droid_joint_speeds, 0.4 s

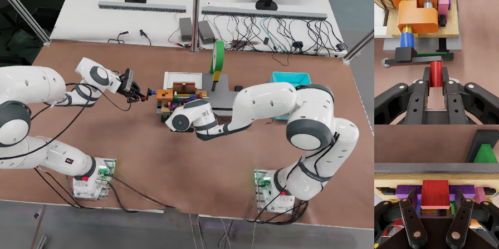R joints 44 21 24 -116 -66 133 -68, 354 27 170, 62 2 -79, -4 100 0, 64. L joints -17 -11 -3 -151 -64 137 118, 390 263 199, 1 -64 -77, -100 -2 1, 17. Camera -163 -22 1113, 41 2 -91, 7 -100 1

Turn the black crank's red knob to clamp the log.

[0.00, 0.00, 0.00, 0.00, 0.00, 0.00, 0.00, 0.27, -0.01, 0.12, -0.01, 0.01, -0.12, 0.06, 0.14, 1.00]
